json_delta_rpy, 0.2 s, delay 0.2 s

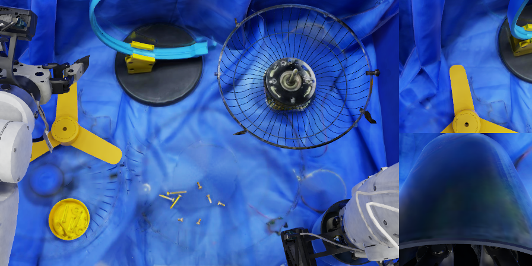R 268 -249 56, 0 0 -100, 98 18 0, 5. L 553 237 207, 79 -12 -61, -16 -99 -1, 120. Camera 186 4 1022, 27 -1 -96, -3 -100 0

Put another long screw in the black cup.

{"right": {"position": {"x": 0.4, "y": 0.0, "z": -2.8}, "grip": 0.00}}
